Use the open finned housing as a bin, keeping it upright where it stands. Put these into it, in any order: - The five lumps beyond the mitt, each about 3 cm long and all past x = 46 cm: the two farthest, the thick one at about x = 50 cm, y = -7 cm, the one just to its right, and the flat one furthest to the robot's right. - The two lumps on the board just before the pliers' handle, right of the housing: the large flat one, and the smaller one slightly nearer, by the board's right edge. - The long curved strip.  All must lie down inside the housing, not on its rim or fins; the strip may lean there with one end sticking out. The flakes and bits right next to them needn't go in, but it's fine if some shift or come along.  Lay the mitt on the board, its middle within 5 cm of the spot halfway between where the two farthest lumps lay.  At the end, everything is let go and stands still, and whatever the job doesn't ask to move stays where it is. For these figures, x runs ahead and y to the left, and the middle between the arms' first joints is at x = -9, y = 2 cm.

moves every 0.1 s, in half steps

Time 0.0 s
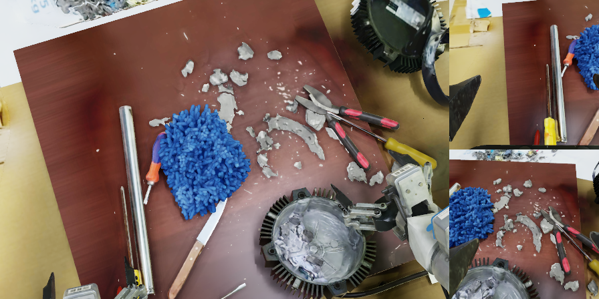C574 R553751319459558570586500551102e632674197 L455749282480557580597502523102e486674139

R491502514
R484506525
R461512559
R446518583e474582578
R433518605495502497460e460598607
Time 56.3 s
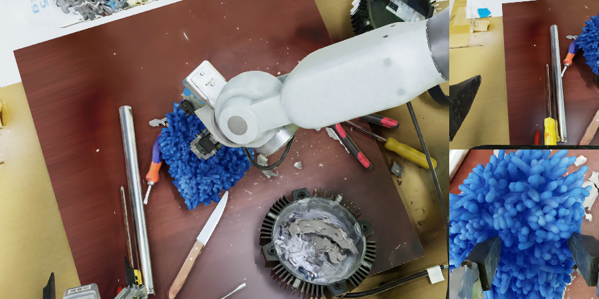C574 R497781340482596519570499571059e583653331 L455749282480557580597502523102e486674139

R509464608e518474509
R517482636e506482505
R518490644
R518494639
R521498629
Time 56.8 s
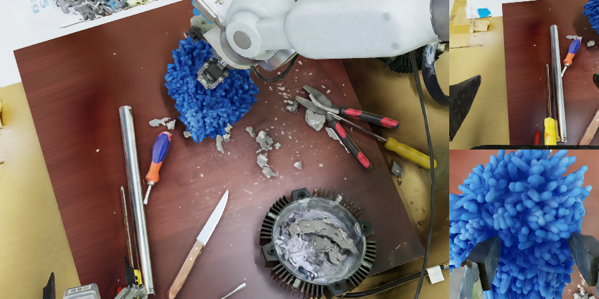C574 R500777368481596518569500572059e583649332 L455749282480557580597502523102e486674139

R520508613
R519516604
R516534574
R516546554
R514546531e457528484
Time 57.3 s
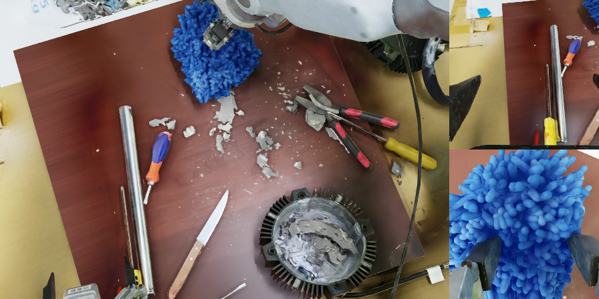C574 R502784389480596519570500572059e572654330 L455749282480557580597502523102e486674139

R511540519e465524486
R510526511
R508518506
R506506507
R502502505
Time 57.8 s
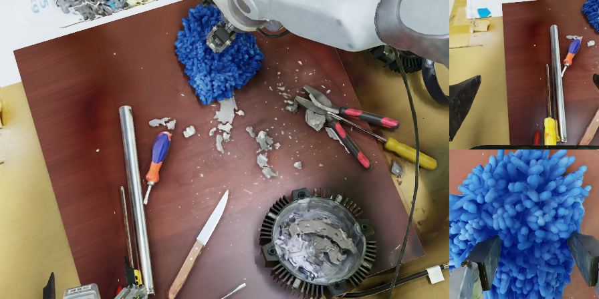C574 R503789390481596519570500571059e567658327 L455749282480557580597502523102e486674139

R502500505
hold
hold
hold
R502498501500500500522
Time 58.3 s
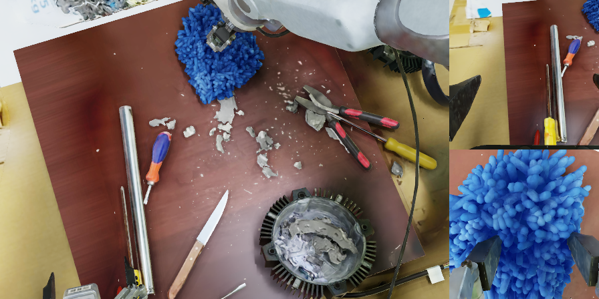C574 R503789390481596519570499571060e567657328 L455749282480557580597502523102e486674139

R502496501500500500522
R504482500500500500519
R507468499502500501506
R511434492
R511408481
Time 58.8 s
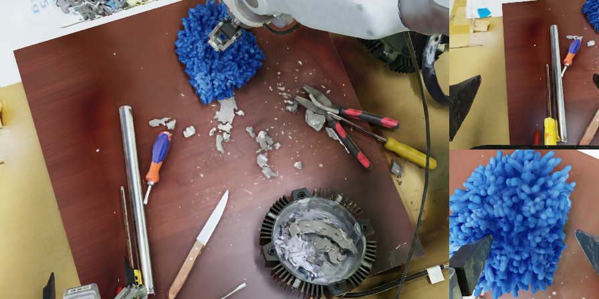C574 R506780390482596520571498571079e574651331 L455749282480557580597502523102e486674139

R506408483
R500422480e535430519
R501448483e514444513
R507466494
R507486499
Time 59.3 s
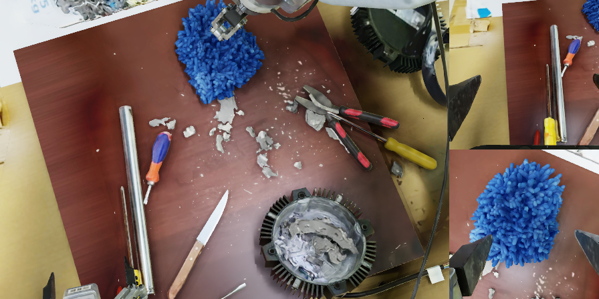C574 R507766387481596520570499571079e582637335 L455749282480557580597502523102e486674139

R504496500
hold
hold
hold
hold
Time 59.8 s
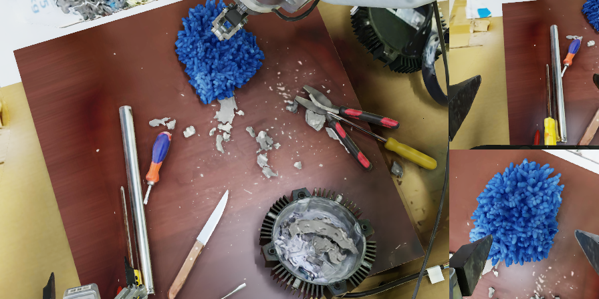C574 R507766387481596520570499571079e583637335 L455749282480557580597502523102e486674139

hold
hold
hold
hold
hold
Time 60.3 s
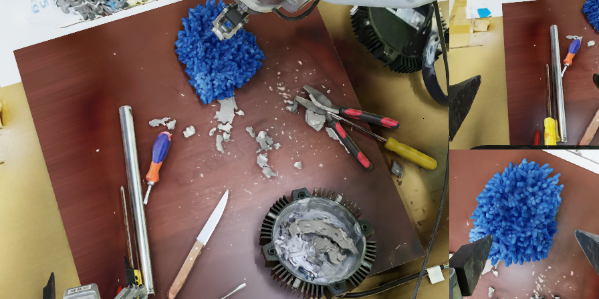C574 R507766387481596520570499571079e583637335 L455749282480557580597502523102e486674139

hold
hold
hold
hold
hold
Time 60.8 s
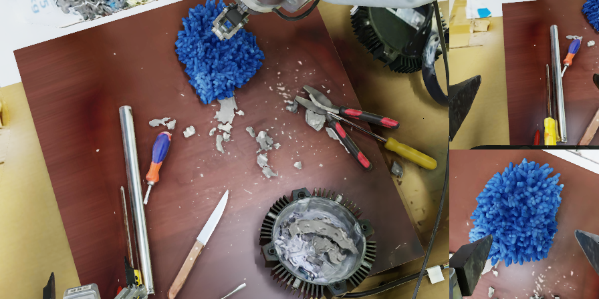C574 R507766387481596520570499571079e583637335 L455749282480557580597502523102e486674139

done
